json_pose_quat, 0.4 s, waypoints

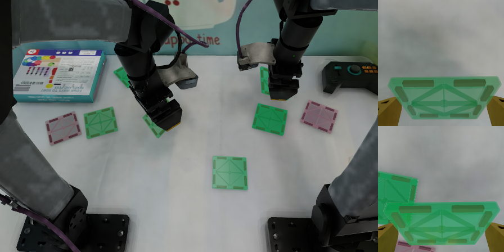R 341 -178 70, 11 3 -99, 99 -5 11, 74. L 251 84 61, -4 -18 -98, -82 -56 13, 73. Camera -91 3 548, 53 3 -85, 3 -100 -2
{"right": {"position": [0.341, -0.178, 0.070], "rotation": [0.027, 0.721, 0.690, 0.053], "gripper": 0.074}, "left": {"position": [0.251, 0.084, 0.061], "rotation": [0.087, 0.883, -0.461, 0.025], "gripper": 0.073}}

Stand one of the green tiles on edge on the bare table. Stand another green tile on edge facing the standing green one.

{"right": {"position": [0.337, -0.122, 0.105], "rotation": [-0.109, 0.696, 0.647, 0.293], "gripper": 0.032}, "left": {"position": [0.321, 0.045, 0.086], "rotation": [0.248, 0.784, -0.528, 0.212], "gripper": 0.032}}
